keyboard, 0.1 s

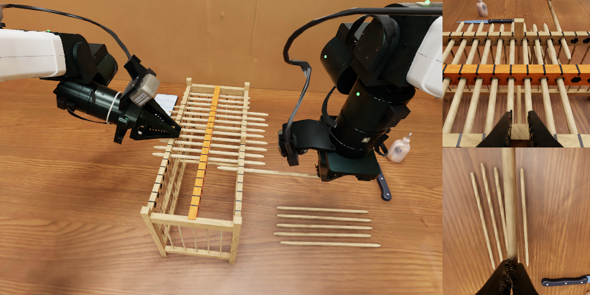R 186 346 244, 3 100 8, 10 -8 99, 5. L -87 336 335, 90 41 -10, -11 0 -99, 12. Camera 523, 1 75 66, 100 -2 0

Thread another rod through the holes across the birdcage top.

R> a3 x5 L> x12
